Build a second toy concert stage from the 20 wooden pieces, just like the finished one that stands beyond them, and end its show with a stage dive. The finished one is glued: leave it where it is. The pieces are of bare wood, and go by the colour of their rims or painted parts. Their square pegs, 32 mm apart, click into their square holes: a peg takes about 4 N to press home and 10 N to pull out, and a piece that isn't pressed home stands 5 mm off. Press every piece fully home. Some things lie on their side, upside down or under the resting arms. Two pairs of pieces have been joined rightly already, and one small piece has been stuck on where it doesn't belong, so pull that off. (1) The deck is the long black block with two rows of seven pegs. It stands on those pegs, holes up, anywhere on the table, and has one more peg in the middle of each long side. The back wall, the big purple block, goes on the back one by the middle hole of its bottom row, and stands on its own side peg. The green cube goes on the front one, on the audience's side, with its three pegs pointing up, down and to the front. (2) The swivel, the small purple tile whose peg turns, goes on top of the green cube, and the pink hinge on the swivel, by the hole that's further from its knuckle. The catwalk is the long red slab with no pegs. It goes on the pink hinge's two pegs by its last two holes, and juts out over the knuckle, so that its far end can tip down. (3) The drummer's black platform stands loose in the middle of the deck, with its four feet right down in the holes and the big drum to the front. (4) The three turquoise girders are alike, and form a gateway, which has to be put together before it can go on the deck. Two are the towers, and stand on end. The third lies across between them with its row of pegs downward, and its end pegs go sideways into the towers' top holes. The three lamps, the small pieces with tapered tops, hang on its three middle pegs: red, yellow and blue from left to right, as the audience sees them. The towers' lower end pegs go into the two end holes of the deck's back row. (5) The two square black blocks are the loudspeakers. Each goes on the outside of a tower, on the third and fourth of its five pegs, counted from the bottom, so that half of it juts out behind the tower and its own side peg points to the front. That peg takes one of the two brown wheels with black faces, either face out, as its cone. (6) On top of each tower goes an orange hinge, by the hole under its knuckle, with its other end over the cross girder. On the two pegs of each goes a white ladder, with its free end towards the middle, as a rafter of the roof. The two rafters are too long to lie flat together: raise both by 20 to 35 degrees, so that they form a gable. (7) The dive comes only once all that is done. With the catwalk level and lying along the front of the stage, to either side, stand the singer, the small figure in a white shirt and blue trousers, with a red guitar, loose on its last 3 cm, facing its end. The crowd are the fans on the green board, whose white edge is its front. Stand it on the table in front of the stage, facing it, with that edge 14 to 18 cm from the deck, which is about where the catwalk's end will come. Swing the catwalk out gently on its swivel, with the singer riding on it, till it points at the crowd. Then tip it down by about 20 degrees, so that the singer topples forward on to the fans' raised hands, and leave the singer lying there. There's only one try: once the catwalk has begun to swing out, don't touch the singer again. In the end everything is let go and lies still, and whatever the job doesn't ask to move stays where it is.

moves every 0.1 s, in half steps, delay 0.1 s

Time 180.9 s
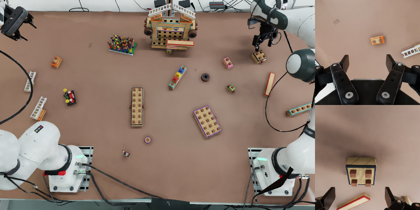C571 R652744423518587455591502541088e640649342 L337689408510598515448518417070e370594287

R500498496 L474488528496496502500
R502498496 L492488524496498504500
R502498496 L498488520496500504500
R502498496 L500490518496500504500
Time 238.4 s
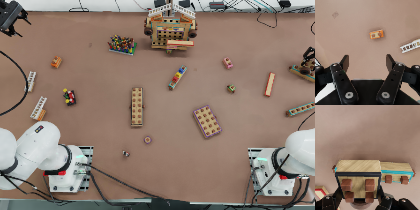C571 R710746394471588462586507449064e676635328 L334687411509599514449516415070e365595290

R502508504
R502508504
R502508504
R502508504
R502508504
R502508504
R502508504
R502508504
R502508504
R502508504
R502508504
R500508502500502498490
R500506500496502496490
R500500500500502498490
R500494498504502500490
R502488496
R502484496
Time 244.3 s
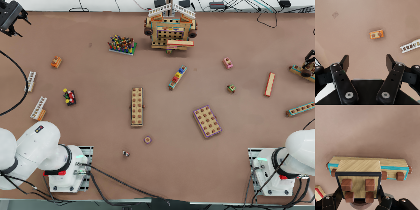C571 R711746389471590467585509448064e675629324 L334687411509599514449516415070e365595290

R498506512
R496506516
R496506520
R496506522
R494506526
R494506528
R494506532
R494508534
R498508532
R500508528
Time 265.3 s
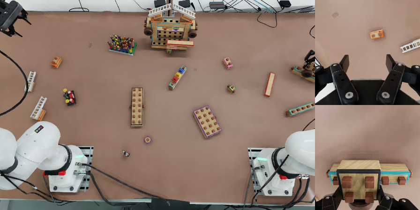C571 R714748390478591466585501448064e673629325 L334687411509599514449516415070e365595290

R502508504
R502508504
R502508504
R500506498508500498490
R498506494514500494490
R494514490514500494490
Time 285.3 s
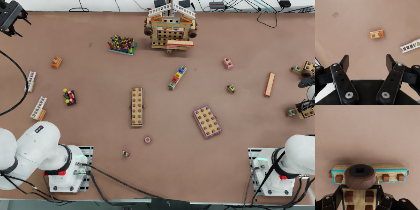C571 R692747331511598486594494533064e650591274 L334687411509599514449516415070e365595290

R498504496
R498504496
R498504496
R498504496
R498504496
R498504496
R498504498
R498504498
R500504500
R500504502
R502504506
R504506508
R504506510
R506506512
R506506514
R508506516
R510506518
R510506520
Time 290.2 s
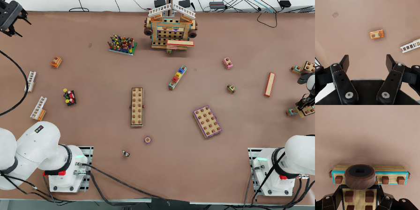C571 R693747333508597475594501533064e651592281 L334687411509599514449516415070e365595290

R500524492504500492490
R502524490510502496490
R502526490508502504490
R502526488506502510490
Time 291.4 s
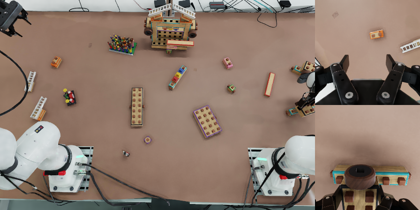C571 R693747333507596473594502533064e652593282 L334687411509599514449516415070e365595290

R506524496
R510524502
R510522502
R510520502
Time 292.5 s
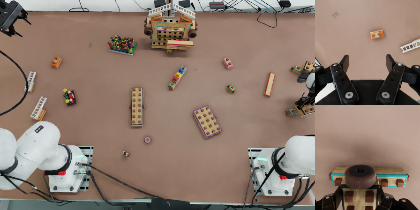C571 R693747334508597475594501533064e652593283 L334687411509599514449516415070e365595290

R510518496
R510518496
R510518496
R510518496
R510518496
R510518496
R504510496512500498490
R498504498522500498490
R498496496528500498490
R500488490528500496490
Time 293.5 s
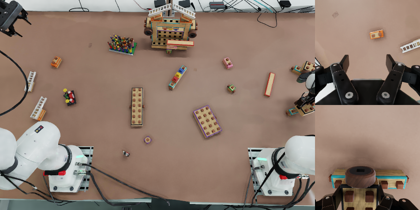C571 R692747336508597479594500533064e651592282 L334687411509599514449516415070e365595290

R502482484520500496490
R504476482514500496490
R502478484508498496490
R502478484504498496490
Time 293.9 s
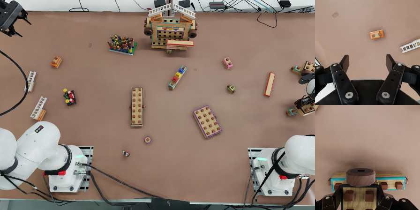C571 R692747336508599488595497531064e651592278 L334687411509599514449516415070e365595290

R502478488504496496490
R502478488504496496490
R502478488504496496490
R502478488504496496490
R502478490
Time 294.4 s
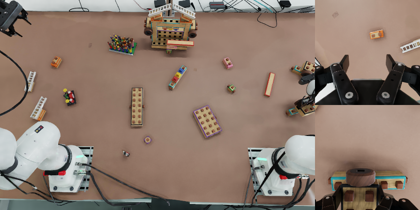C571 R692747335508599488595496532064e651591277 L334687411509599514449516415070e365595290

R500480494
R500482500
R500488504
R502494504
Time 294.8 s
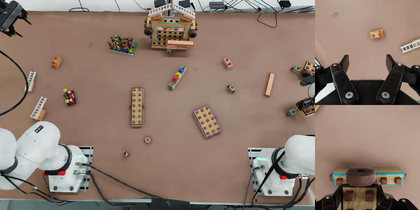C571 R692745334509599490594495534064e650591273 L334687411509599514449516415070e365595290

hold
R502504500
R502506500
R502506500
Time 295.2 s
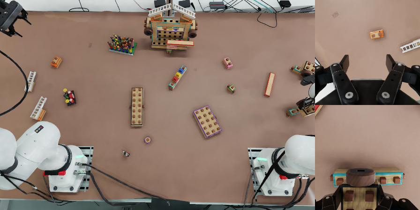C571 R692744334509599491594494533064e649590271 L334687411509599514449516415070e365595290

R502506500
R502506502
R502504502
R502504502
R502504504
R502506500504500500490
R502508498508498502490
R502510494512498502490
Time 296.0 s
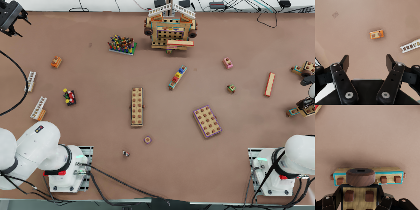C571 R692744334509599491594494533064e650590271 L334687411509599514449516415070e365595290

R500510490516496502490
R498510486518494504490
R496508484518492504490
R494504484520492504490
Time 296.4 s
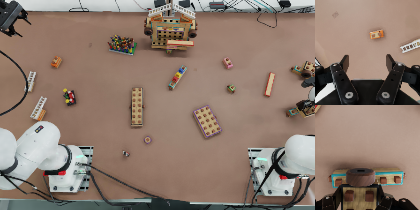C571 R693746333509600496594493532064e650590270 L334687411509599514449516415070e365595290

R492500486520492504490
R492500488516494504490
R490504488512496504490
R488504488508498504490
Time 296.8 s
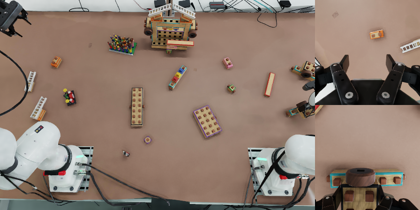C571 R693747332508600503594491534064e651590269 L334687411509599514449516415070e365595290

R488506488506498504490
R488506488
R488506488
R488506488
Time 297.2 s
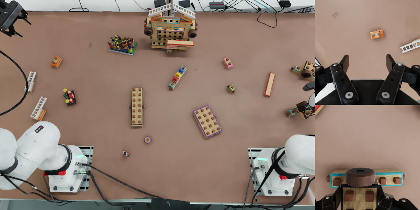C571 R693747332508600504593491534064e651590269 L334687411509599514449516415070e365595290

R488506488
R488506488
R488506488
R488506488
R488506488
R488506488
R488506488
R488506488
R488506488
R488506488
R488506490
R490504490
R490506494
R492506496
R494506500
R496506504
R496506506
R498506510
R498506514
R500506516
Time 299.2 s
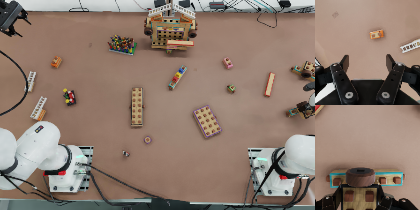C571 R693747332508600505594491534064e651590269 L334687411509599514449516415070e365595290

R504506518
R506506520
R506506518
R506506516
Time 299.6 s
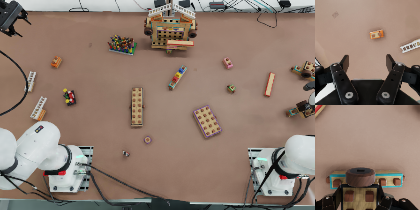C571 R693747333507600505594492534064e651590269 L334687411509599514449516415070e365595290

R504506514
R502506512
R502506512
R502506510
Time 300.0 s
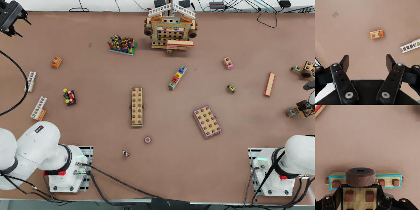C571 R694747334507600505594491534064e651590270 L334687411509599514449516415070e365595290

R502506508
R502508506
R502508502
R500508498
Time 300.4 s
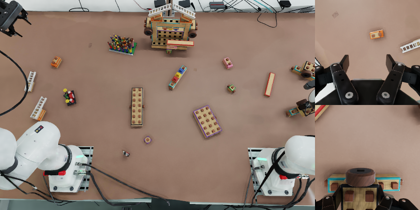C571 R694747335506600507593492535064e651591270 L334687411509599514449516415070e365595290

R500508496
R500508496
R500508496
R500508496
R500508496
R500508496
R500508496
R500504496
R502502498
R502502502
R504502504
R504504504
R504506504
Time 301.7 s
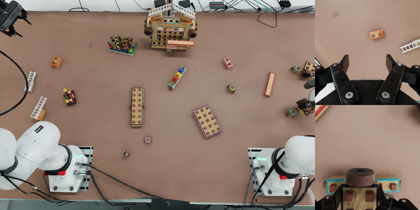C571 R694746336507600507593491535064e652591271 L334687411509599514449516415070e365595290

R502508500
R500508498
R502508496
R502508496
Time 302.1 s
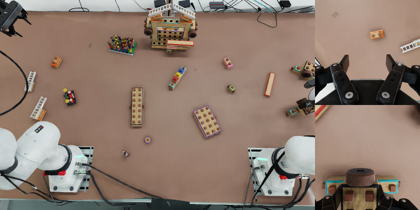C571 R694747337506600507593492535064e652591272 L334687411509599514449516415070e365595290

R502508496
R502508496
R502508496
R502508496
R502508496
R502508496
R502508496
R502508496
R502508496
R502508496
R502508496
R500508500492500502490
R500508502486500502490
R500502502492500502490
R500494500500502498490
R498490496
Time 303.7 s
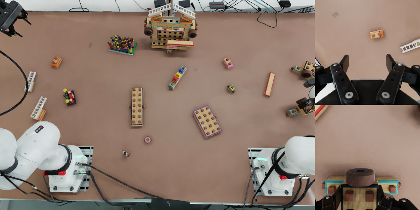C571 R695747338506600504593493536064e652591273 L334687411509599514449516415070e365595290

R498484494
R496484492
R496484492
R496484492
R496484492
R496484492
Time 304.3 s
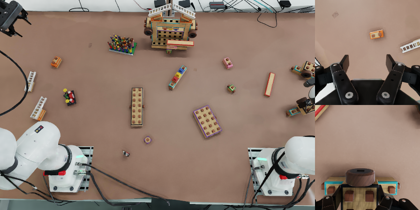C571 R695747338506600505593493536064e652591273 L334687411509599514449516415070e365595290

R496484492
R496484494
R492486496
R492488496
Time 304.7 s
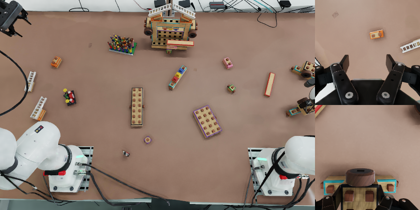C571 R695746337507600505593492535064e652591272 L334687411509599514449516415070e365595290

R492492496
R494496498
hold
hold
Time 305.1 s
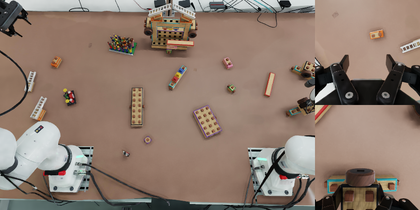C571 R694744337507600506593491535064e651590269 L334687411509599514449516415070e365595290

R502504500
R504504500
R504504502
R504504502
R504504502
R504504502
R504504502
R504504502
R502504496502500502490
R498506492506500504490
R496508486508500506490
R492508484512500508490
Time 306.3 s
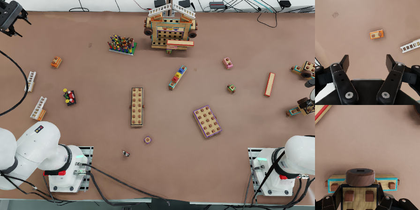C571 R694745336507600506594492534064e651590269 L334687411509599514449516415070e365595290

R488508484514498508490
R484506486516498508490
R480504486516498508490
R478502488516498508490
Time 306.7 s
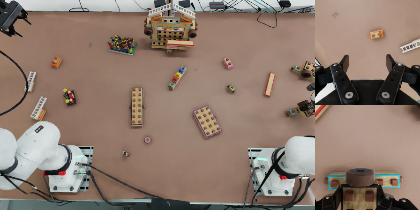C571 R695746333504599510594493533064e652590268 L334687411509599514449516415070e365595290

R480500494514498506490
R480502496510498506490
R480504496508498504490
R480504496506498504490
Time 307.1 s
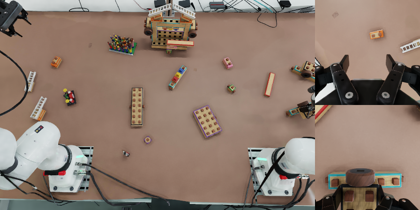C571 R695747332502599514594493533064e653591267 L334687411509599514449516415070e365595290

R480504496506498504490
R480504496506498502490
R480504496
R480504496
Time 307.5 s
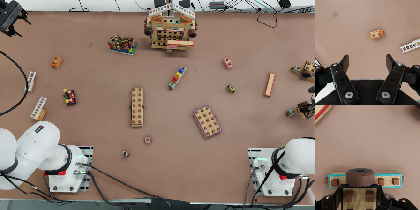C571 R694747333502599514594493533064e653591267 L334687411509599514449516415070e365595290

R480504496
R480504496
R480504494
R480504496
R480504496
R480504494
R480504494
R480504494
R480504494
R480504496
R480504496
R482506498
R484506502
R484506504
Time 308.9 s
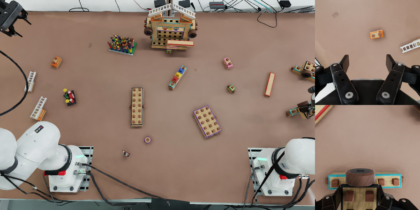C571 R694747333502599515594493533064e653591267 L334687411509599514449516415070e365595290

R488506504
R490506504
R494506504
R496506506
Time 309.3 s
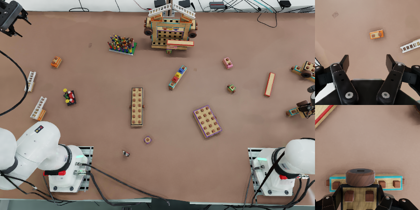C571 R693747334501599515594493533064e653591267 L334687411509599514449516415070e365595290

R498506508
R500506508
R502506510
R504506508
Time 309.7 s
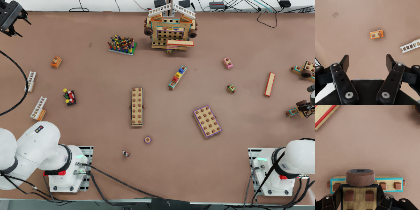C571 R693747334501599516594494533064e653591267 L334687411509599514449516415070e365595290

R506506506
R508506504
R510506502
R510506502
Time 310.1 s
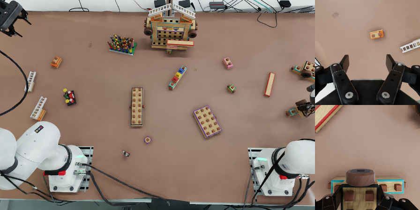C571 R692747335500599517594494534064e654591267 L334687411509599514449516415070e365595290

R510506500
R508508500
R506508496
R504508494
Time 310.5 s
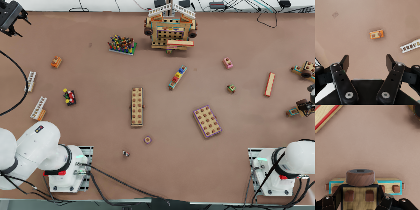C571 R693747336500598518594494534064e654591268 L334687411509599514449516415070e365595290

R502508494
R502508492
R502508492
R502508492
R502504494
R502502494
R504502496
R504502498
R504504500
R504506500
R502506500
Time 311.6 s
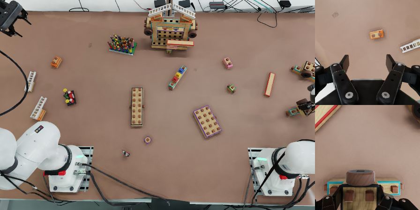C571 R694747337501598517594493534064e654591268 L334687411509599514449516415070e365595290

R500508498
R500508496
R500508494
R498508494
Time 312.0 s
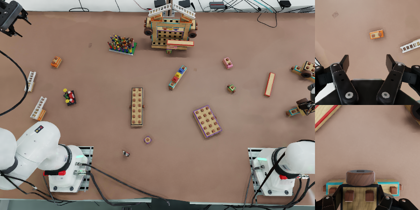C571 R694747337501598518594493534064e654591269 L334687411509599514449516415070e365595290

R498508494
R498508494
R498508494
R498508494
R498508494
R498508494
R498508494
R498508494
R498508494
R498508494
R500508498490500502490
R500508502484500504490
R500502500492502502490
R500494500500502500490
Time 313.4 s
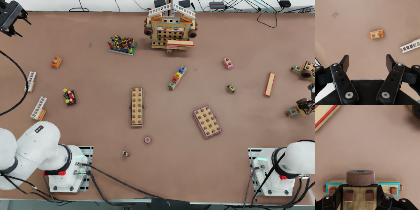C571 R694747337500599516594495535064e654591270 L334687411509599514449516415070e365595290

R496488496
R496482496
R494482496
R492484496
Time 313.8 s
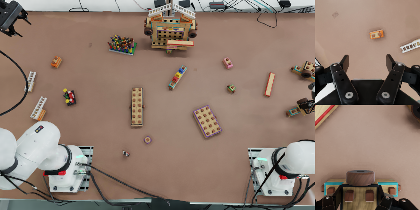C571 R695747337500599515594494535064e654591271 L334687411509599514449516415070e365595290

R488484498
R488484500
R486484500
R486484500
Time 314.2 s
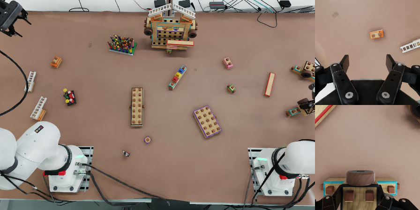C571 R696747337501599515594494534064e654591270 L334687411509599514449516415070e365595290

R486484500
R486484502
R488484502
R490486502
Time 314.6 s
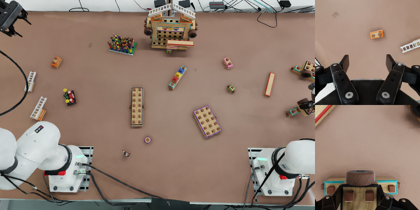C571 R695746337501599515594494534064e654591269 L334687411509599514449516415070e365595290

R492490502
R494496500
hold
R502504498
